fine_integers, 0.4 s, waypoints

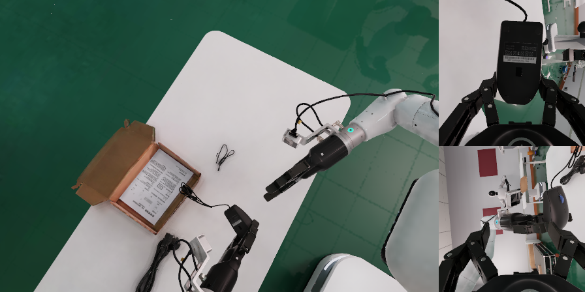R 399 -70 279, 38 92 -2, -7 1 -100, 87. L 391 13 181, 3 -83 -56, -23 -55 80, 59. Camera 416 120 1191, 16 -24 -96, -83 -55 0
39912,-7049,27907,-15566,3664,-2497,8702,39066,1313,18142,21560,-2375,1667,5885

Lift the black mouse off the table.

39876,-7059,27884,-15562,3683,-2512,8798,38944,483,21920,19241,-40,1640,1745
